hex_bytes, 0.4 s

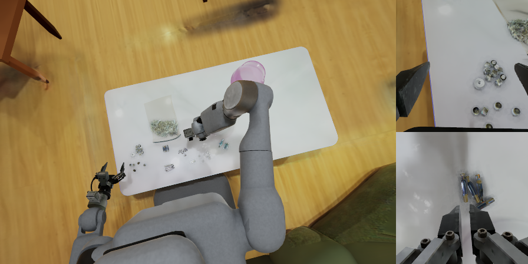R 13 1180 164, 0 100 0, -30 0 95, 12. L -443 1050 -3, 2 59 81, 100 -2 0, 88. Camera 1232, 0 99 15, 100 0 0

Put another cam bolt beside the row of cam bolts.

7FB7FD8BC7FE801809DE1800800800800800800000
